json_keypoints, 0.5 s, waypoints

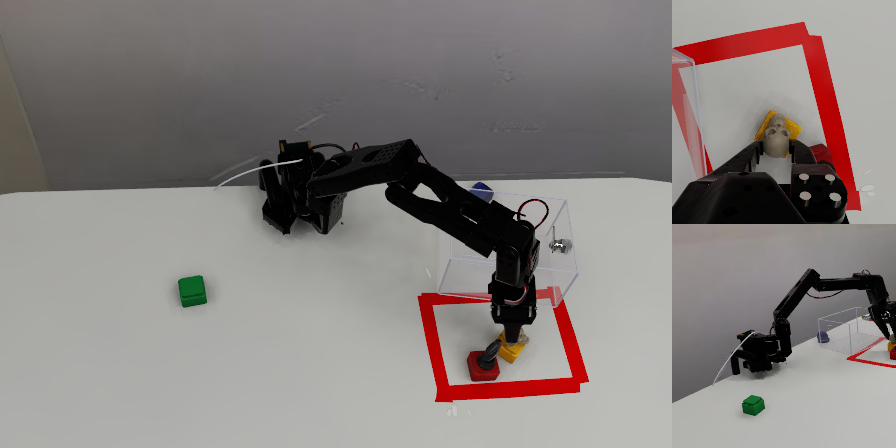R 226 210 41, 19 18 -97, 92 -38 11, 19. Camera 528 -120 730, -58 18 -79, 22 97 6
{"arm": {"points": [204.1, 188.9, 156.6, 208.6, 217.5, 38.6, 244.3, 202.9, 42.8]}}

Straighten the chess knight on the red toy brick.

{"arm": {"points": [203.3, 188.2, 155.3, 201.1, 219.9, 36.5, 250.6, 199.7, 42.4]}}
